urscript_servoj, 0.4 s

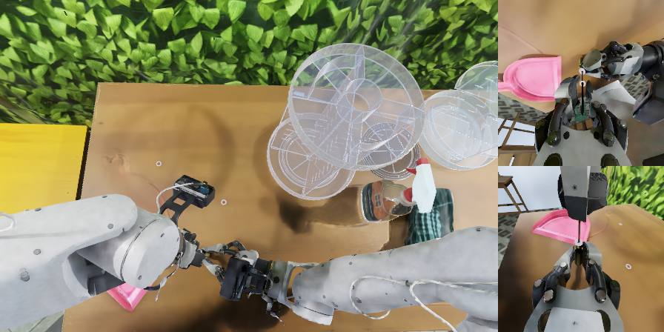R joints -154 73 111 -123 7 22 -56, 298 57 60, 31 94 -16, 95 -30 6, 14. L joints -40 -51 25 -118 -49 38 -56, 303 77 125, -5 -19 -98, -41 -89 20, 10. Camera 299 7 720, 29 -7 -96, -1 -100 7
servoj([-2.6856, 1.2824, 1.9373, -2.1553, 0.1138, 0.3789, -0.9744]) # right
rq_move(225) # right
servoj([-0.6950, -0.8921, 0.4352, -2.0642, -0.8529, 0.6631, -0.9800]) # left
rq_move(234) # left

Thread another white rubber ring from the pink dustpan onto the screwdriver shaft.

rq_move(255) # right
servoj([-0.6868, -0.8973, 0.4384, -2.0658, -0.8514, 0.6672, -0.9742]) # left
rq_move(237) # left
